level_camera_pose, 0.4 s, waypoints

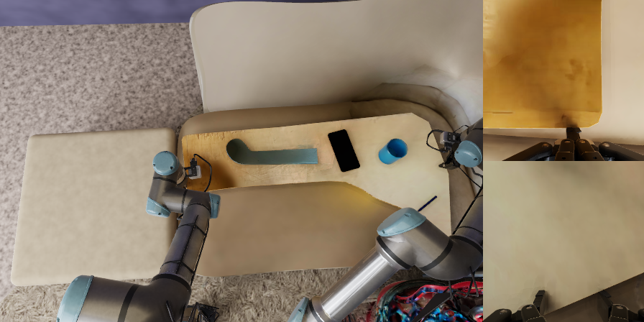R 801 1306 404, -2 100 -8, 25 9 96, 62. L -225 1304 293, 2 100 -1, 15 -2 -99, 1. Camera 1340, 0 96 29, 100 0 0
R700827351498600492525509596062 L444826323502600499515498401001

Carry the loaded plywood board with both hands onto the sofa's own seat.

R700829351498600492524509597062 L445828323502600499515499401000
